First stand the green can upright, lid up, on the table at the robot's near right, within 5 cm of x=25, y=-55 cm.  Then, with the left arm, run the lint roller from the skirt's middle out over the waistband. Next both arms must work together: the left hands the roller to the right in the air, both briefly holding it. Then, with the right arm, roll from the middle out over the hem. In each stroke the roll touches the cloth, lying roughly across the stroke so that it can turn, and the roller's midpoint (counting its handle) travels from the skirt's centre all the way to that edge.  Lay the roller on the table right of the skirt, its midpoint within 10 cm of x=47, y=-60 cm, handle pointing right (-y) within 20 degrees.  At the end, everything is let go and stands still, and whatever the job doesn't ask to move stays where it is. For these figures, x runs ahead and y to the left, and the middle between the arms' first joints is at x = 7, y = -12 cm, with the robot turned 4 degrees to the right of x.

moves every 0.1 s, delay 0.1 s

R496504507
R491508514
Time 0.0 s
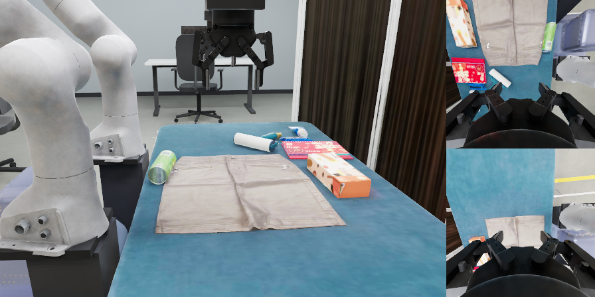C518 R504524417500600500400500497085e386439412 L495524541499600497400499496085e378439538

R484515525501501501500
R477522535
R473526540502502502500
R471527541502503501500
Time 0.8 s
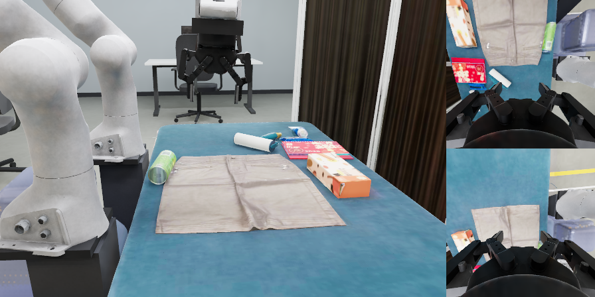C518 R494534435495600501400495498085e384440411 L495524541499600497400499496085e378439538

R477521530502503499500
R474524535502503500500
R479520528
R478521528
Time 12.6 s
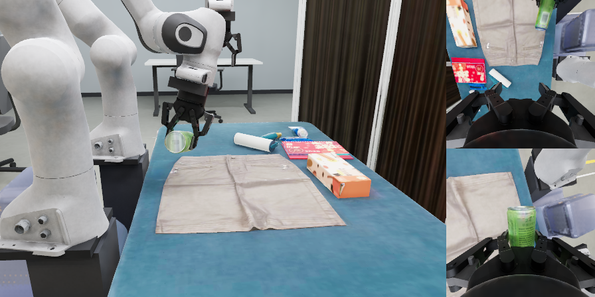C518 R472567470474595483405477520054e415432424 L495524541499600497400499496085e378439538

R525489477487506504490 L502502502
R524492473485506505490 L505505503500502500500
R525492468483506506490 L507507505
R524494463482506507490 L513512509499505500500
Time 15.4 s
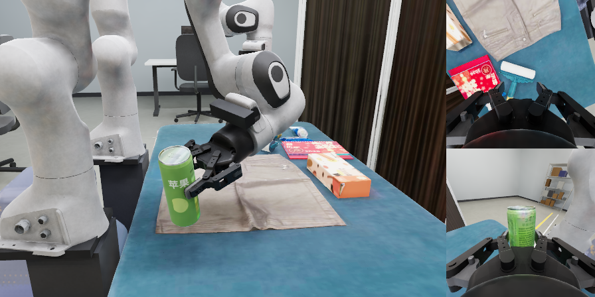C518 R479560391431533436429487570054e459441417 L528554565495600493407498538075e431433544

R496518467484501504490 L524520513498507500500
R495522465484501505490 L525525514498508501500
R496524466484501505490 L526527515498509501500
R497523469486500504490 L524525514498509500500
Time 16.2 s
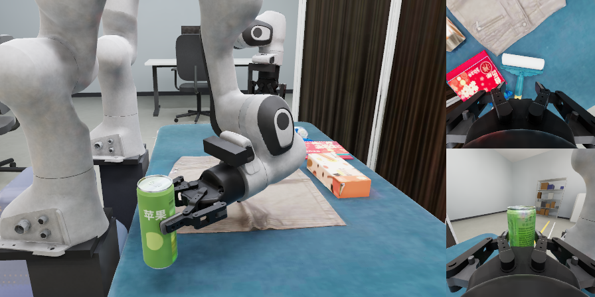C518 R472568375423513437436496577054e474451412 L538567572493599491415499553068e449439545

R507524492494496500490 L509522502498507500500
R507522493495495500490 L508519500498507500500
R507521493496495500490 L507516500498506499500
R507521493496495499490 L506515500498505499500
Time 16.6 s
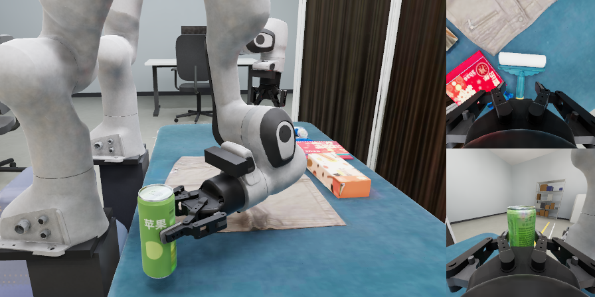C518 R472571374423511437437497577054e477454412 L539571572491599491418498558068e453441546

R506521493496495499490 L505515501497505499500
R506522493496496499490 L505515501497505499500
R505521493496496499490 L505513501498504499500
R505520493496495499490 L506510501498503499500
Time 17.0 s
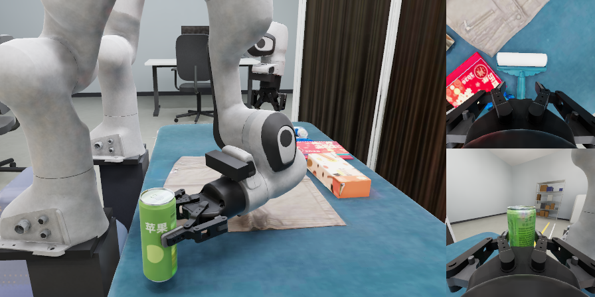C518 R472573374423510437436497577054e479455411 L539574572491599490421499562068e455442546

R505518493497495498490 L506507500
R505517493497495498490 L506505499
R505516494497495498490 L505505500
R505515494497495498490 L505505500
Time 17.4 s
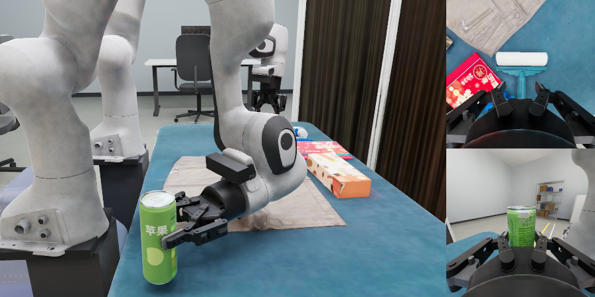C518 R473574374423509437437497577054e480457411 L539576572491599490422499563068e456443546

R505515494497495498490 L504505500
R505515494497495498490 L504505500
R505515494497495498490 L504505500
R505515494497495498490 L504505499
R504514495497496499490 L504505499
R502511497498497500490 L504505500
R502506498 L504504500
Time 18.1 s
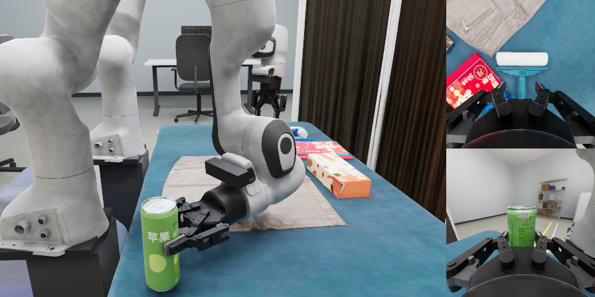C518 R473576373425509435434499575054e481458411 L539576572491599490423500563068e456443546

R502503499 L504503500
R502502499 L504503500
R502502499 L503503500
R502502499 L503503500
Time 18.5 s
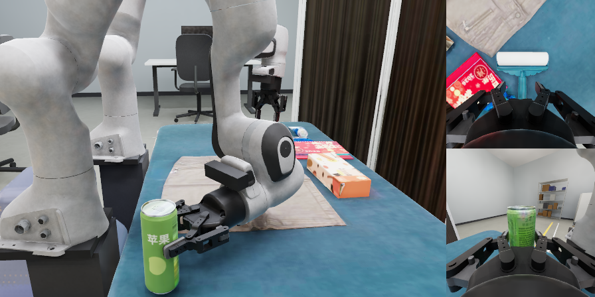C518 R473577373425509434434500575054e482459411 L540576572491599489423500563068e456443546

R502502500 L502503501
R502502500 L501502500
R502502500
R502502500
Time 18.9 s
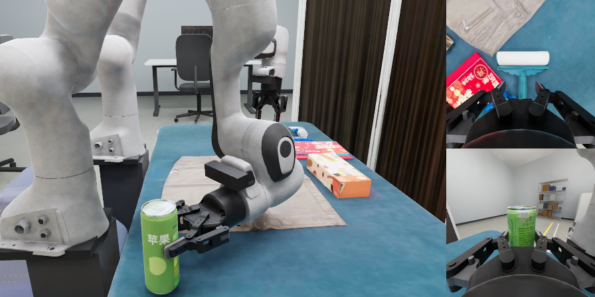C518 R473577372425509434434500575054e482459411 L540577572491599489423500564068e457443547

R502502500
R502502500
R502502500
R501502500
R501502500
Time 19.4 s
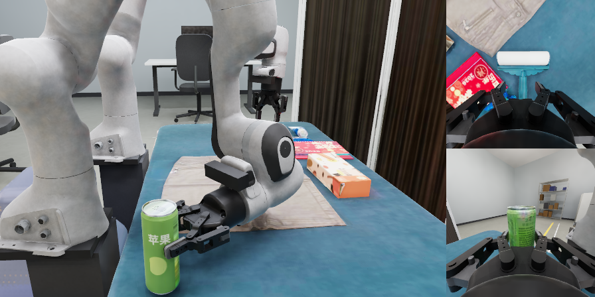C518 R474577372426508434433500575054e482459412 L540577572492599489423501564068e457444547

R501502500
R501502500
R501502500500500500531 L499506502500499500495
R500501500500500500531 L498511503500499500495
R500501500500500500531 L497524505500498500493
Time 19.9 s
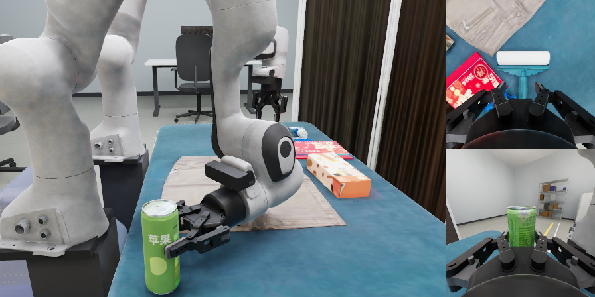C518 R474577372426508433433500574058e482459412 L540577572492599489423501563065e458444547

R499501501500501500524 L495535506
R501498504500501500516 L495539504
R504495507500501500507 L495539502
R513489515 L496532500
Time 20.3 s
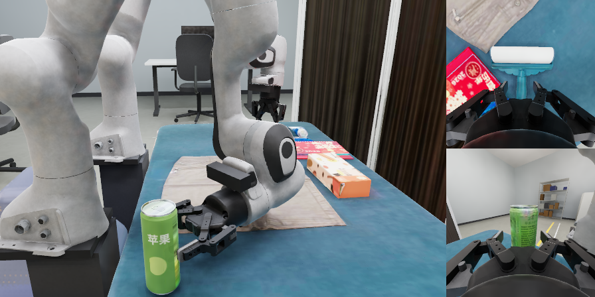C518 R475577372426509433433500574085e483460412 L540586574492599488422501562059e462447548

R520484523 L498524499
R525477530502501501500 L500515500
R527473535505501501500 L501509500
R526468534511498499500 L501503501500500500460
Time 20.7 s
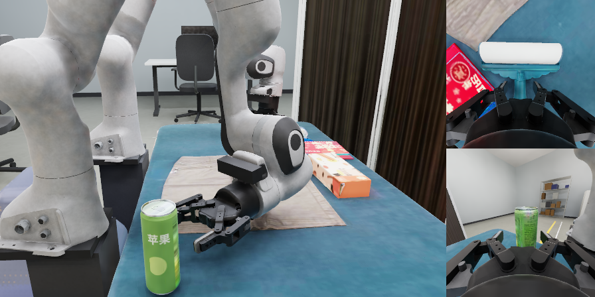C518 R481576375428509432432503573085e483460414 L539594574492599489422501562059e466451549

R523462531516496497500 L501501500500500500460
R520456527520494495500 L501499500500500500460
R517452524523492494500 L501499500500500500460
R513453522525491493500 L501499500500500500464
